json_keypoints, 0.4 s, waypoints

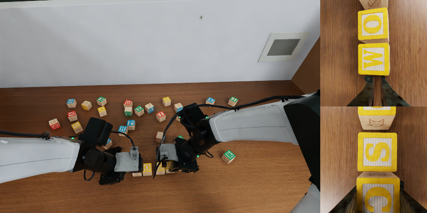R 260 -54 32, 1 49 -87, 100 1 2, 29. L 255 92 21, 18 -47 -86, -98 -1 -20, 8. Camera -6 4 569, 71 -5 -70, -6 -100 1
{"right": {"points": [258.3, -112.4, 136.3, 235.0, -54.0, 31.2, 284.2, -53.7, 32.0]}, "left": {"points": [233.2, 148.6, 124.9, 241.3, 92.1, 18.5, 268.4, 92.4, 23.9]}}

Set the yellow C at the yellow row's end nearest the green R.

{"right": {"points": [259.1, -112.3, 134.4, 240.0, -55.1, 28.8, 278.9, -54.9, 29.1]}, "left": {"points": [233.2, 148.7, 124.9, 241.6, 92.2, 18.5, 268.2, 92.6, 23.9]}}
